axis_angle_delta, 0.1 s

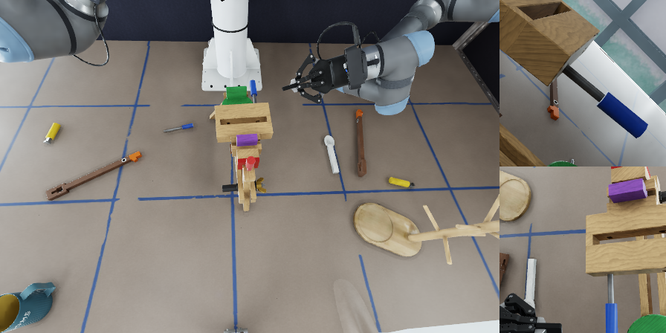R 380 3 504, 16 39 -91, 2 -92 -39, 27. L 383 152 279, 1 -93 -38, -71 -27 65, 0. Camera 807 5 703, -41 7 -91, 6 100 5

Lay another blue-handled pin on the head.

right gripper: 2.7
left position: -0.4 -1.6 1.5; rotation: -0.19 -0.90 -0.38 7.7; gripper: 0.0
